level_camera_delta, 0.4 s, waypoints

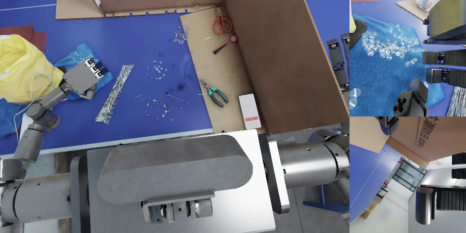R 470 565 258, -12 34 93, 3 94 -34, 124, tips -60 -28 152, -103 -170 146, -78 -190 142, -5 -90 64. L -361 879 342, -15 96 25, 45 -16 88, 8, tips -57 97 112, -56 112 112, -29 126 116, -11 105 32. Camera 910, 0 99 17, 100 0 0

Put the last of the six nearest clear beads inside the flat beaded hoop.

R500500500500500500500i500500500m500500500 L642511540497494489499t500500501i500501500r500500500
